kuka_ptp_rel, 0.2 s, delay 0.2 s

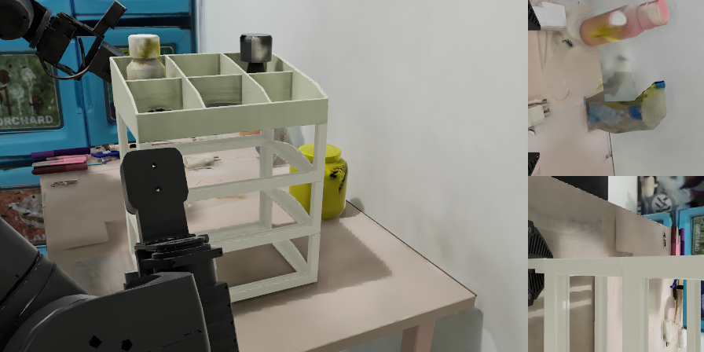R joints 2 -48 31 -50 -26 -52 76, 243 -280 39, -2 86 -50, 100 3 1, 8. L joints 36 10 7 -135 6 38 -8, 380 244 136, 81 -9 -57, -14 -99 -3, 108. Camera 177 -774 374, 36 86 -37, 93 -37 2

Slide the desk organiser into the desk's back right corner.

R: PTP_REL {A1 2.48, A2 -1.06, A3 -0.52, A4 -2.80, A5 0.25, A6 1.08, A7 -3.69}
R: GRIP(0.0)
